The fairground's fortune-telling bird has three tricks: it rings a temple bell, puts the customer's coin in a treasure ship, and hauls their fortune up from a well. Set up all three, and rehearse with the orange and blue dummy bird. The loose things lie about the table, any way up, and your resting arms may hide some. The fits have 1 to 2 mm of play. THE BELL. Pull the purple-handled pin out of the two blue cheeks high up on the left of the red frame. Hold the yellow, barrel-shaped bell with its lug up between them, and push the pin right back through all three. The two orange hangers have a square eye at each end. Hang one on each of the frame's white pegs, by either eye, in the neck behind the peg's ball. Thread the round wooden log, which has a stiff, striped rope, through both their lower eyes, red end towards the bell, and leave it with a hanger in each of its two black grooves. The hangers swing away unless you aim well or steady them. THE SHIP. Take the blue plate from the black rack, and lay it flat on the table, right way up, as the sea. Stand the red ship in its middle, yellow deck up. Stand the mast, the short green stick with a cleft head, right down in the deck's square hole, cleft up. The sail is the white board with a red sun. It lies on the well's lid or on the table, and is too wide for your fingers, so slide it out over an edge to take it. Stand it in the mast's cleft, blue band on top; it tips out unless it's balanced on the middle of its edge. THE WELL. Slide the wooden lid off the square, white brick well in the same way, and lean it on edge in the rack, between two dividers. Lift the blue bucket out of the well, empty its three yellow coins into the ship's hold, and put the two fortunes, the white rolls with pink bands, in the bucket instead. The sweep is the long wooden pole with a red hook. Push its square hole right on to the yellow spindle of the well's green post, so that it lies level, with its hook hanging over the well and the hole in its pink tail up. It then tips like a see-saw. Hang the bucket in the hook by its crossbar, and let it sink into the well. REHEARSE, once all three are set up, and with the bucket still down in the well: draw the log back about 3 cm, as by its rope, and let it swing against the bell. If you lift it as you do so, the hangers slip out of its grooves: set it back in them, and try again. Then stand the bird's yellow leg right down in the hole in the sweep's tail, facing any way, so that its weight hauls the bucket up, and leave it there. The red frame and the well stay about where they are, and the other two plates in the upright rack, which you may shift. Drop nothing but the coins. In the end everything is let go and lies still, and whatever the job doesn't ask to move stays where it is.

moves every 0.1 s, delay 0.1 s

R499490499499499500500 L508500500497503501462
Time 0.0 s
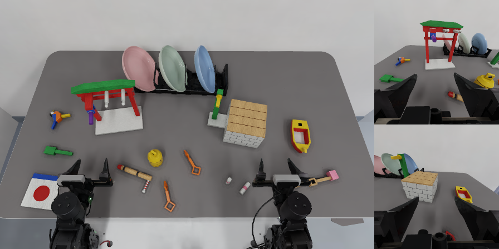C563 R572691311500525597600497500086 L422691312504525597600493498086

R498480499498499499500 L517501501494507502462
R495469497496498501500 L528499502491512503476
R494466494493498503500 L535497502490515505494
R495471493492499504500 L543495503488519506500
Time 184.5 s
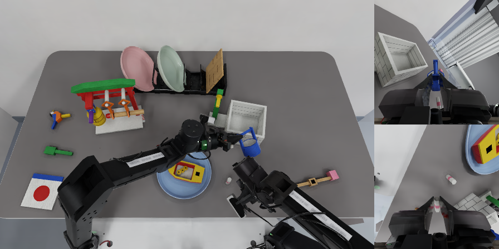C563 R552700292504597524448481584014 L543678329595521524531423444014

R499467507503525521490
R497467511502525521490
R496467514502526521490
R495467517501526521490
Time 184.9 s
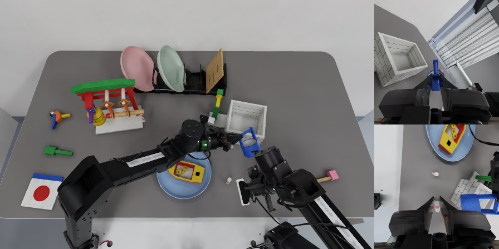C563 R552688296488595529485469594014 L543678329595521524531423444014

R495468519500526521490
R494468520500525522490
R494468521500525523490
R493468524500525524490
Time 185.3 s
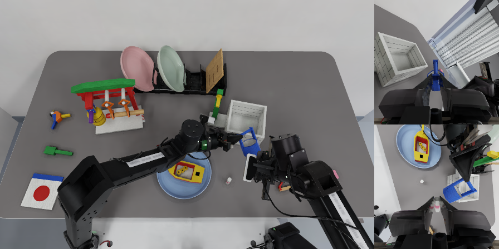C563 R551676303475590536525470592014 L543678329595521524531423444014

R492469528499524524490
R491474535498523524490
R491478540497523525490
R493487541496521523490
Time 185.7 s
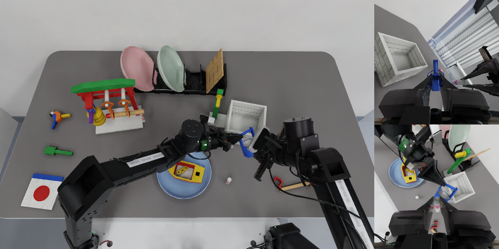C563 R548667314463583542559486580014 L543678329595521524531423444014

R494492539496519521490
R496499529498514516490
R498502520499511512490
R500504509500506507490
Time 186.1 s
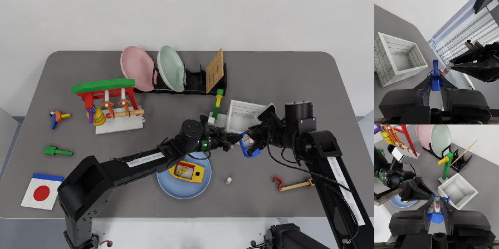C563 R547667326455577546576507564014 L543678329595521524531423444014

R501504503501502503490
hold
R499496502
R499495502503499501490
